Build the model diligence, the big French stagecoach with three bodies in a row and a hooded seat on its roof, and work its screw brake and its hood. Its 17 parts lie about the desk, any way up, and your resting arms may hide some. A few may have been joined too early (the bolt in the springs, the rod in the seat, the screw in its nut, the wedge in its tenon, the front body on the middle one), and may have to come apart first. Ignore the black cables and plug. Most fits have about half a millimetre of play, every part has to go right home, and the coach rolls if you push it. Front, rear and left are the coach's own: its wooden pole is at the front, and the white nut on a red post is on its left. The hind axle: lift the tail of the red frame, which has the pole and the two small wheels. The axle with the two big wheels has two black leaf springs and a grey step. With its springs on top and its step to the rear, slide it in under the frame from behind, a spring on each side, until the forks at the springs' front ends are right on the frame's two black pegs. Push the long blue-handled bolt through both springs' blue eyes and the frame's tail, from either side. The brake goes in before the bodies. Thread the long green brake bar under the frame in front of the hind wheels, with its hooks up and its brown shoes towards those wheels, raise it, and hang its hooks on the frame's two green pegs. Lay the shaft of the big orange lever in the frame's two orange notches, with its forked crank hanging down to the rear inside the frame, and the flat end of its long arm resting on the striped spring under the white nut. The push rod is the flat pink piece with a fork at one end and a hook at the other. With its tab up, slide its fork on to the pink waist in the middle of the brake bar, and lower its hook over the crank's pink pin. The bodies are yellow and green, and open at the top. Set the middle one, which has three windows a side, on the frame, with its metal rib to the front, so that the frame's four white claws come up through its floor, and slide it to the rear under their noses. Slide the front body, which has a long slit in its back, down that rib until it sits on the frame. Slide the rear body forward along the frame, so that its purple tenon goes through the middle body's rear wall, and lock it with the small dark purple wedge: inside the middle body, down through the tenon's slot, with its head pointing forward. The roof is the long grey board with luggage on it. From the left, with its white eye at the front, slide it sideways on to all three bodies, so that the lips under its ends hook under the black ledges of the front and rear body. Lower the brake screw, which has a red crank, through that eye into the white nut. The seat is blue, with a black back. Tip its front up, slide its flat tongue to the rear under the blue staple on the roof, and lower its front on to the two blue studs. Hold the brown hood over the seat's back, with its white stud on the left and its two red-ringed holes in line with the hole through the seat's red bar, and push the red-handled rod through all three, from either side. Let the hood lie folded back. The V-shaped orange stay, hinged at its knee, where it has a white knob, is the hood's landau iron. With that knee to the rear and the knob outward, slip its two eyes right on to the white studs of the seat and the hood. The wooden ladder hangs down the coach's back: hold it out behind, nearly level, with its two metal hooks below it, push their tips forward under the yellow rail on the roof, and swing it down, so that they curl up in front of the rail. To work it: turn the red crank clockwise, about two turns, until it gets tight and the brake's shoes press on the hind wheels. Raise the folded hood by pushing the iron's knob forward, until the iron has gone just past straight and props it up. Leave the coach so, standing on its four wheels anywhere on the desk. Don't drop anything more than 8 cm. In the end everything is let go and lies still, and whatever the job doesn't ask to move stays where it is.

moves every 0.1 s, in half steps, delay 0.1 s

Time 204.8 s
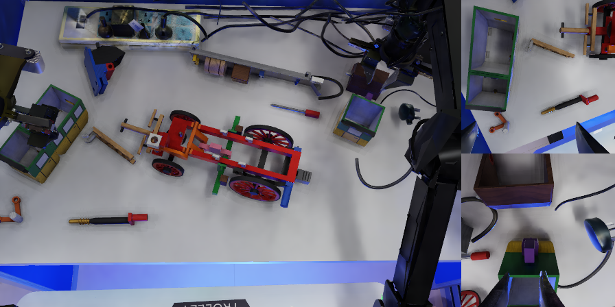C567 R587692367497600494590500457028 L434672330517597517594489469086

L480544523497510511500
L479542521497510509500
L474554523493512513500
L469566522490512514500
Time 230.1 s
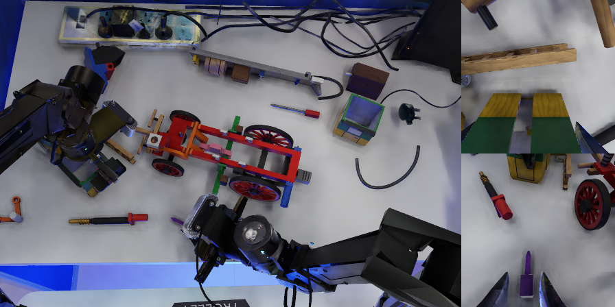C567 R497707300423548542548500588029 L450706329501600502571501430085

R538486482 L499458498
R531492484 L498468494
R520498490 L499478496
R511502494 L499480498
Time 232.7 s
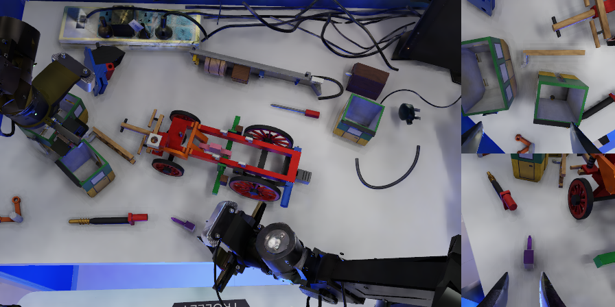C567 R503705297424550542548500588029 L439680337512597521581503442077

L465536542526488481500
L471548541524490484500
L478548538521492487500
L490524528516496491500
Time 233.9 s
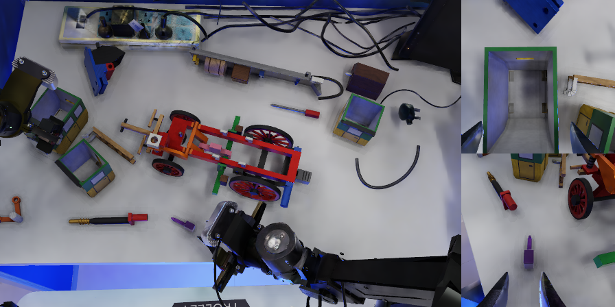C567 R503705297424550542548500588029 L428697347521588543588502453077

L497516509505498494500
L499516509505498494500
L500510508
L504504507
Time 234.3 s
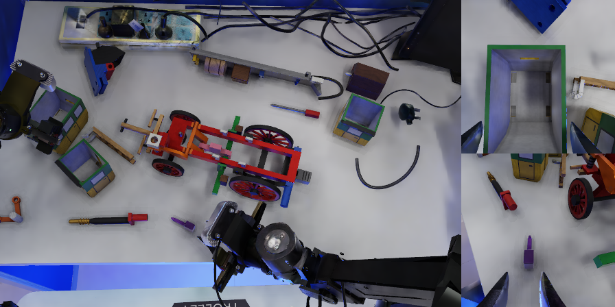C567 R503705297424550542548500588029 L427699347522587545589502454077

L504502505
L503504503
L503504503
L503504503
L503502503
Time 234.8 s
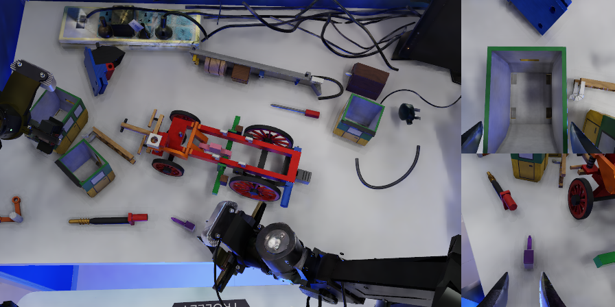C567 R503705297424550542548500588029 L428699348522586545589501454077

hold
hold
hold
L504514507
L507526515
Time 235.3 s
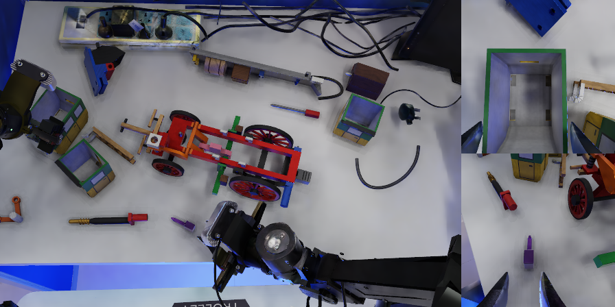C567 R503705297424550542548500588029 L428700349523586546589501454077

L506520511
L506516511
L504516511
L504520511
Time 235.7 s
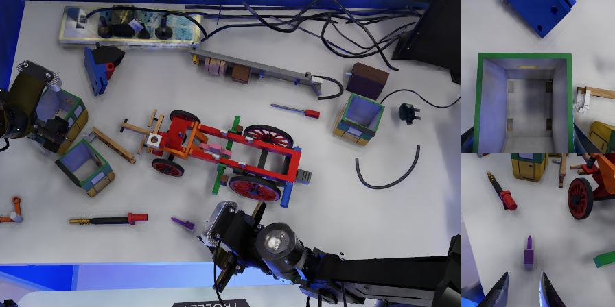C567 R503705297424550542548500588029 L429704351524586545589500454077

L500512508
L500508506
L500510506
L500514508
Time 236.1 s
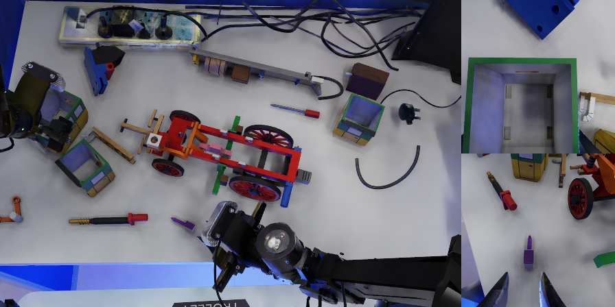C567 R503705297424550542548500588029 L430706352524586545589500454077

L500514508
L500512508
L500506506
L499502503
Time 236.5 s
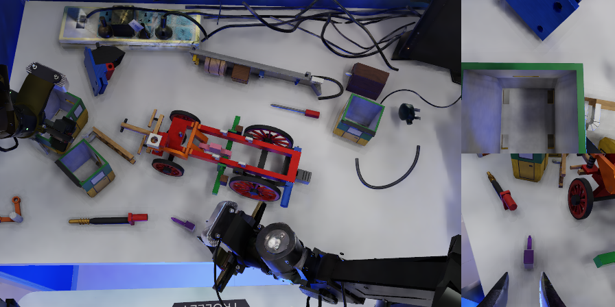C567 R503705297424550542548500588029 L430709353524586545589500454077

hold
hold
hold
L498500501499500503460
L498500501501500502460
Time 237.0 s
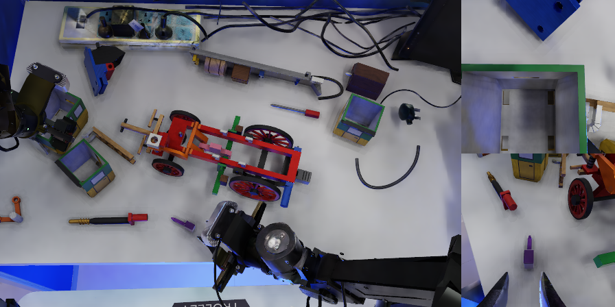C567 R503705297424550542548500588029 L430709353523586545589500454069

L498500501501500502460
L498500501501500502460
L498500501500500500460
hold
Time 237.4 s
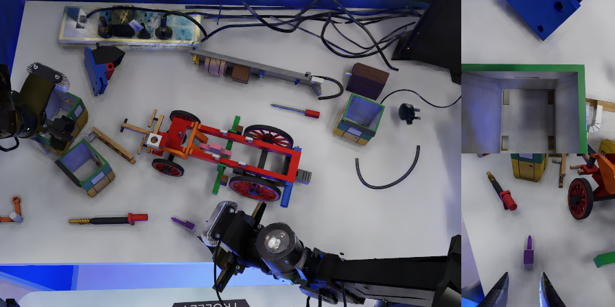C567 R503705297424550542548500588029 L430709353523586545589500454069

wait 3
R522460510500496500495 L500470500
R544418520500492500495 L500442500
R558402524501488497500 L525416507500510500490
R566416517498484494500 L548408512500518500490
R567448513496482493500 L561430508497526499490
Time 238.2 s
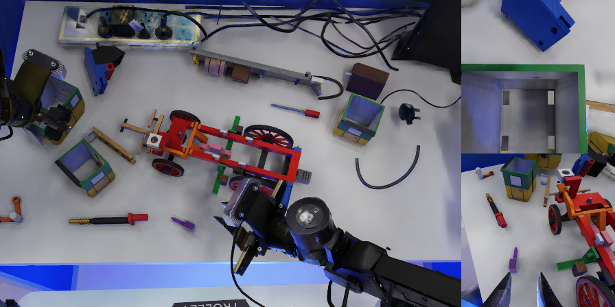C567 R513685303421547540545500589025 L434696355524587544587501451069

R562468512496482493500 L558450505497528499490
R560474510498482494500 L558462503497530499490
R535480504499484498500 L540476500497520499490
R535504506500484500500 L546476500497522497490
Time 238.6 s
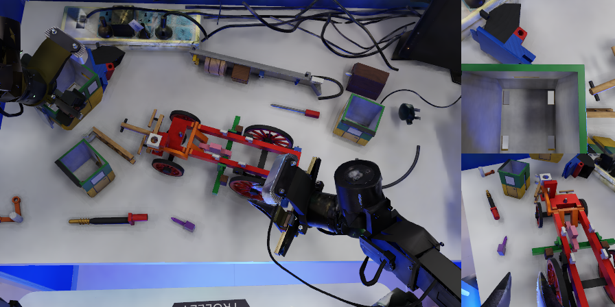C567 R525679307420549535540500592025 L443688357529587539578502438069

R548526514500484500500 L555472502497524497490
R557532520500484500500 L568466502499530496490
R533520504500484500500 L550476499499522496490
R521522502503484501500 L551478496499522496490
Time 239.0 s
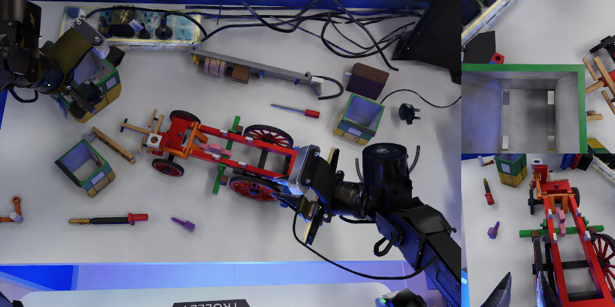C567 R535685310419551529535501594025 L452684358534588534568502427069

R524530509503486503500 L561474495497528497490
R525536513503488501500 L570470495499530496490
R500528506503490503500 L572472488499532496490
R478520505503492503500 L573474485497532497490
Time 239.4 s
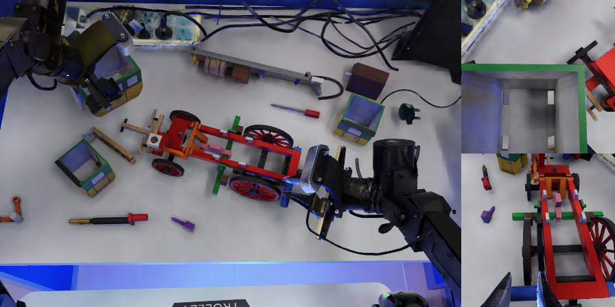C567 R539692313418551525530500595025 L463680359538588528556502417069

R473514506503494503500 L569474485499530496490
R472516511 L569478480498530494490
R468518512 L572478477496532495490
R469516510 L569480478496530495490
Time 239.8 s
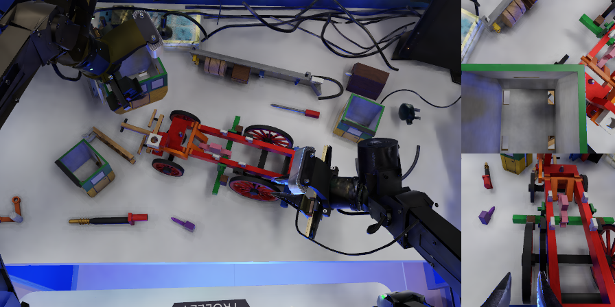C567 R533695314417550523526499596025 L476676357542588520539502408069

R483508507 L569482472496532495490
R495502504 L571482467497532497490
L566484469499530496490
L566486464498530494490
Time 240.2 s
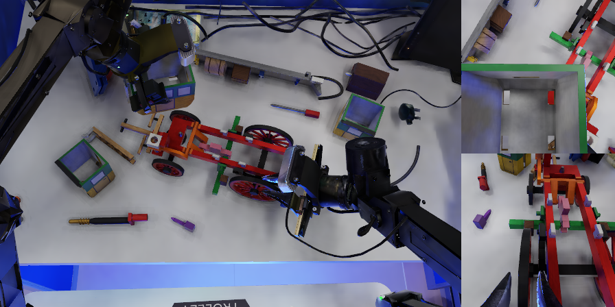C567 R531696315417550524527499596025 L488674353545589512521502402069

L568488462496532495490
L561490462496530495490
L563492455496532493490
L565494452496532495490
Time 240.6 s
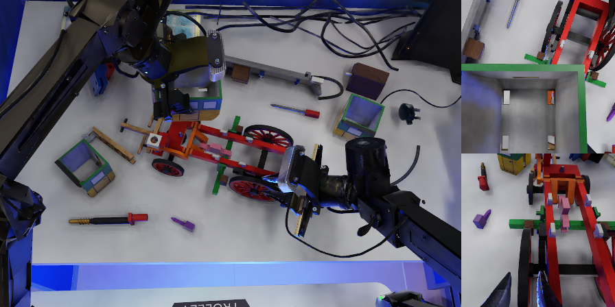C567 R531696315417550524527499596025 L499673347546588503503502400069

L560494456496530495490
L558502450496532493490
L555508449496532493490
L547508456496528495490
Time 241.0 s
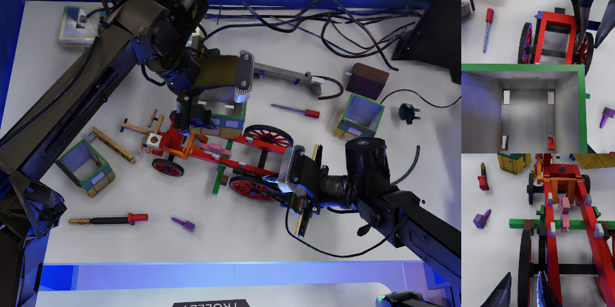C567 R531696315417550524527499596025 L510675340547588494484502401069

L539516463496520495490
L526520471496512495490
L521518479498510494490
L518502484500508492490
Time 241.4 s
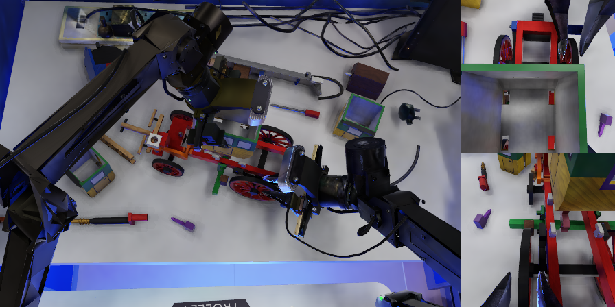C567 R531696315417550524527499596025 L515681335545589488475500403069

L513498489500504492490
L508500491498502492490
L506502492498502492490
L508500491498502492490
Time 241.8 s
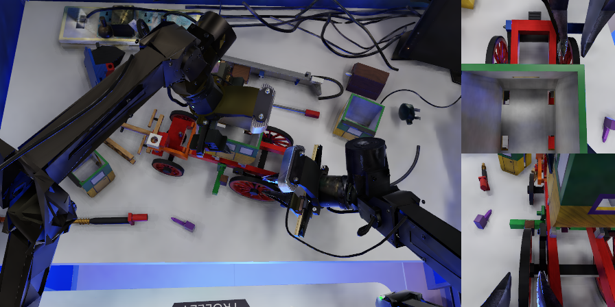C567 R531696315416549524527499596025 L516684334545588488474500404069

L508498493500502492490
L506496494500502492490
L506494494498502492490
L506492494498502494490
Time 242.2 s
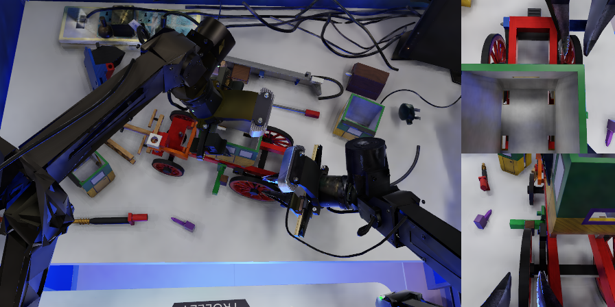C567 R531696315416549524527499596025 L516686334546588488474501404069

L505492494
L505492494
L505492494
L505492494
L505492494
L504492492
L503494495
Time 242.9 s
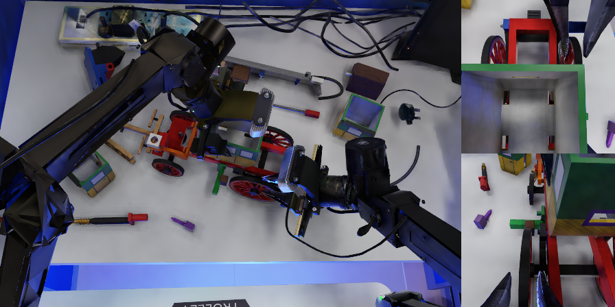C567 R531696315416549524527499596025 L516686334547587487473500404069

L501494497
L502494499
hold
hold
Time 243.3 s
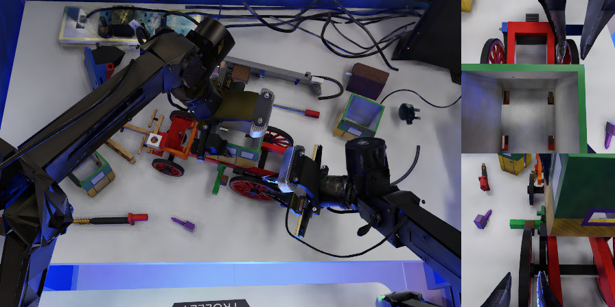C567 R531696315416549524527499596025 L517685334548587487473500404069

hold
R500500500501500502475
R500500500501500502475
R500500500500502500489
R501500502500502500493
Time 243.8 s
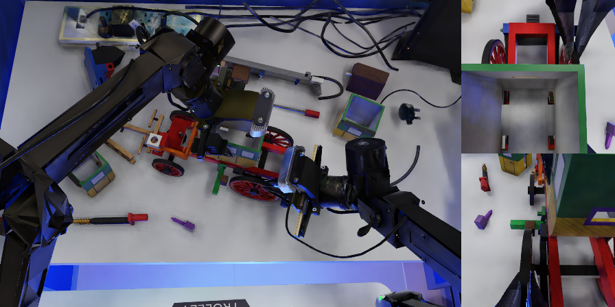C567 R531696315416549524527499596008 L517685334548587487473501404069

R501500502500502500493
R500500500500500500493
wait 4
L499500498
hold
L497504499
L497510499
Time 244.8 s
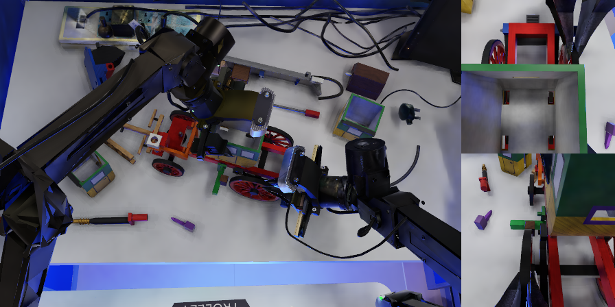C567 R531696315416549524527500596008 L517685333548587487473500404069

L501512502
L501510504
L501512504
L501514502
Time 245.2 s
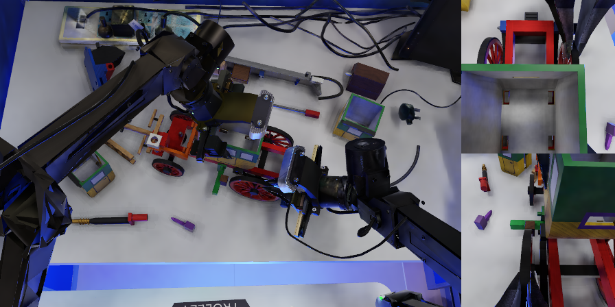C567 R531696315416549524527500596008 L517687333548587487473500404069

L501512502
L498512501
L498508501
L500504500
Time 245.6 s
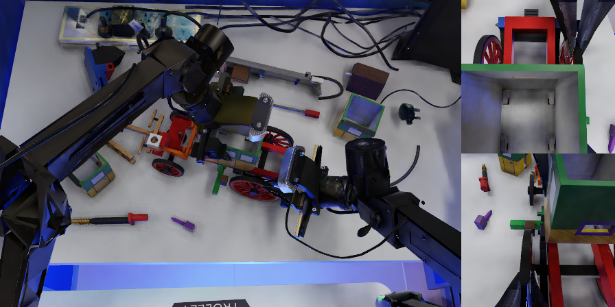C567 R531696315416549524527500596008 L517689333548587487473500404069

hold
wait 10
L503502501
L506502500
L510500497
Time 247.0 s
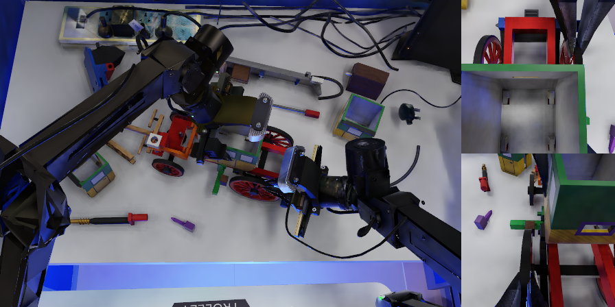C567 R531696315416549524527500596008 L517689333548587487473501404069

L512500498
L512500498497500497490
L516500497
L520500496498500492490
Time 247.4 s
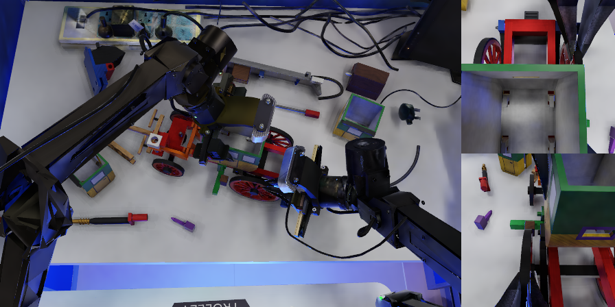C567 R531696315416549524527500596008 L518689333548587487473501404069

L521500493497502490490
L522500495497502490490
L515498495498502494490
L515498495495502485490
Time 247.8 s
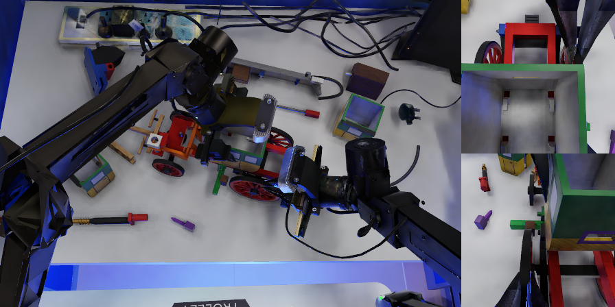C567 R531696315416549524527500596008 L518689333549586487473501404069

L517498495493502477490
L517498495493502479490
L517498495496502487490
L515498495498502492490
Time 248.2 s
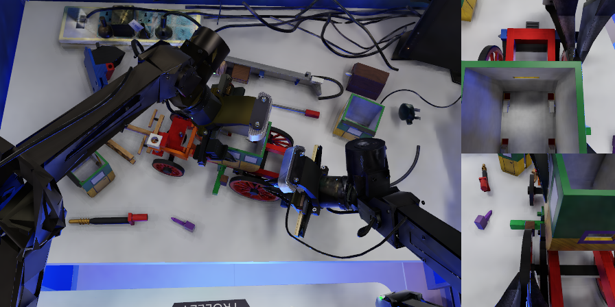C567 R531696315416549524527500596008 L519689333555582486473501404070

L515498495498502492490
L515498495496502493490
L515498495496502493490
L510498497500502506490
L502498499503502518490
L500500500505500517490
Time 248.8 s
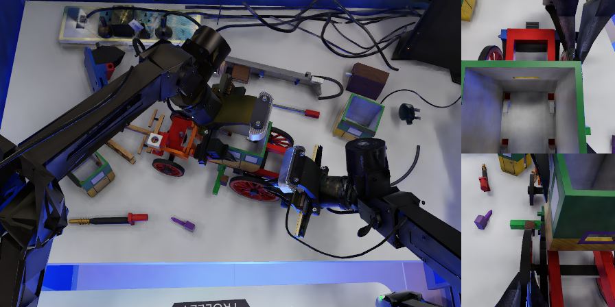C567 R531696315416549524527500596008 L519688333552584485473500404070

L496502499503500510490
L494504500
L494504500
L494504502
L494504502
L494504500
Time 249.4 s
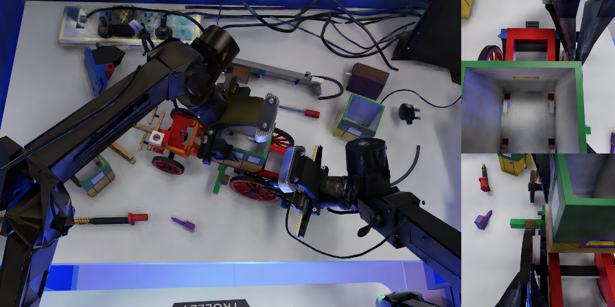C567 R531696315416549524527500596008 L520688333550586486472501404070

L494504500
L496504501
L496504501
hold
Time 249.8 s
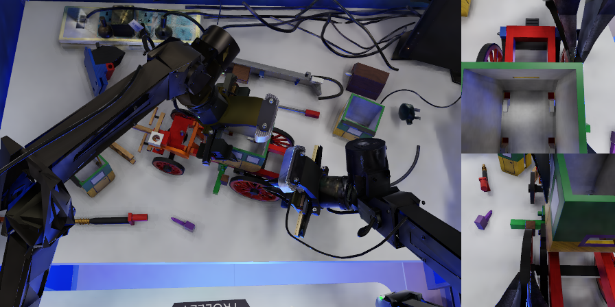C567 R531696315416549524527500596008 L519689333549586487472501404070

hold
hold
hold
hold
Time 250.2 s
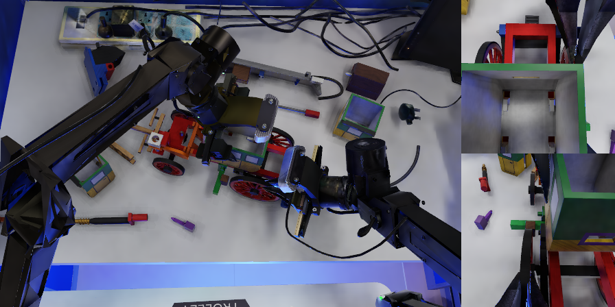C567 R531696315416549524527500596008 L519689333548587487472501404070

hold
hold
hold
hold
L502498499500500500517
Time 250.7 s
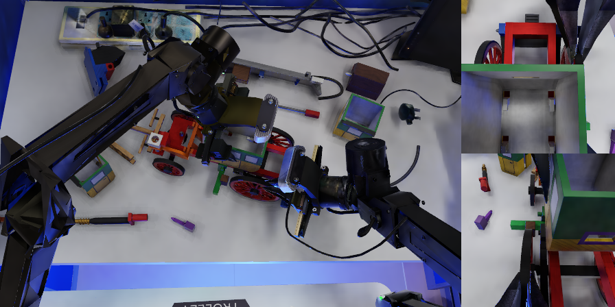C567 R531696315416549524527500596008 L519689333548587487472501404070

L502498499500500500517
L502498499500500500514
L497496503
L495496504
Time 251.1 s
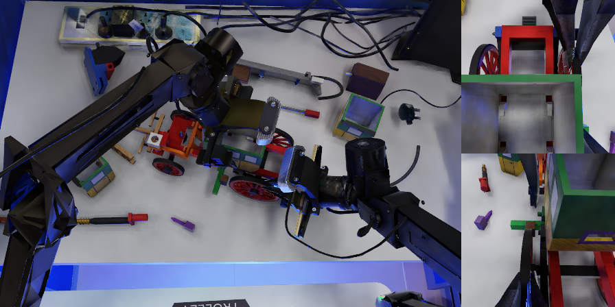C567 R530696315416549524527500596008 L520689332548587486472500404085

L497496503
L497496503
L487478504
L475460508
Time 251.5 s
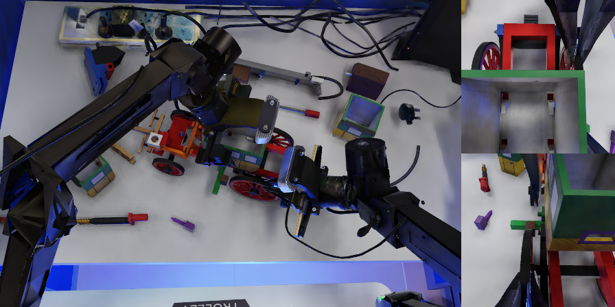C567 R530696315416549524527500596008 L519689333548587486473500404085

L469448508
L468444504
L469444501
L468444499
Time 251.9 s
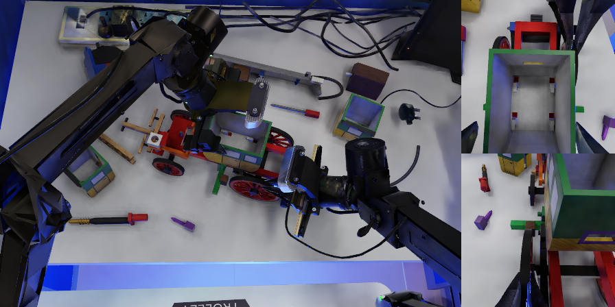C567 R530696315416549524527500596008 L513678336548587488474501403085

L480468496
L489494493
L498504494
L499504496
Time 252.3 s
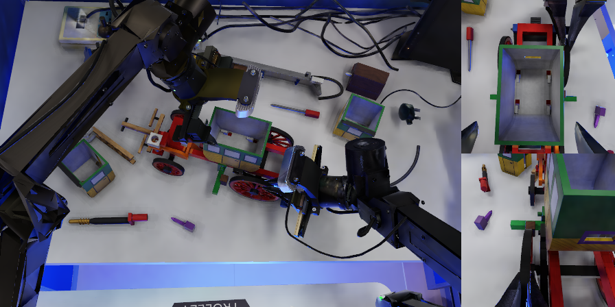C567 R530696315416549524527500596008 L511673336549587488474501404085

L501504496
L501504497
L501504497
hold
hold
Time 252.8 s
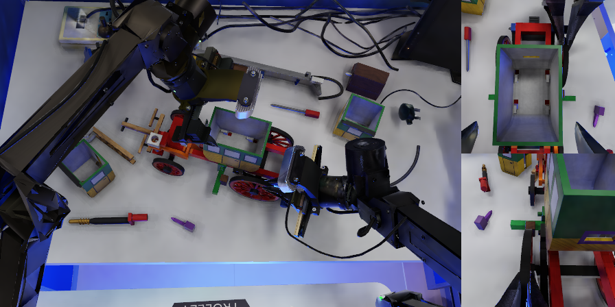C567 R530696315416549524527500596008 L511674335548587487473500404085

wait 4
L511452503511500488500
L525406505522498476500
L532372502530498468500
L532364501531498465500
